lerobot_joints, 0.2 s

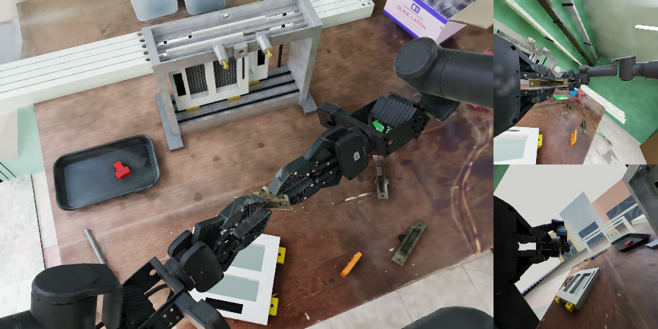R joints -85 -42 121 -57 -157 86 37, 364 -84 189, -22 97 -8, -52 -19 -83, 16. L joints -91 50 -135 -121 6 -7 36, 357 -45 186, 38 -92 -7, -54 -16 -82, 22. Camera 155 50 783, 42 -15 -89, -34 -94 0
{"right_j1.pos": -84.9, "right_j2.pos": -41.8, "right_j3.pos": 120.9, "right_j4.pos": -57.0, "right_j5.pos": -156.7, "right_j6.pos": 86.3, "right_j7.pos": 36.6, "right_grip.pos": 15, "left_j1.pos": -91.4, "left_j2.pos": 50.0, "left_j3.pos": -135.4, "left_j4.pos": -121.4, "left_j5.pos": 5.6, "left_j6.pos": -7.2, "left_j7.pos": 35.6, "left_grip.pos": 20}

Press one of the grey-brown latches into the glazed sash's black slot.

{"right_j1.pos": -85.3, "right_j2.pos": -42.1, "right_j3.pos": 121.5, "right_j4.pos": -57.6, "right_j5.pos": -157.6, "right_j6.pos": 85.8, "right_j7.pos": 36.1, "right_grip.pos": 28, "left_j1.pos": -97.8, "left_j2.pos": 54.1, "left_j3.pos": -138.4, "left_j4.pos": -126.3, "left_j5.pos": 10.5, "left_j6.pos": -6.0, "left_j7.pos": 24.2, "left_grip.pos": 0}
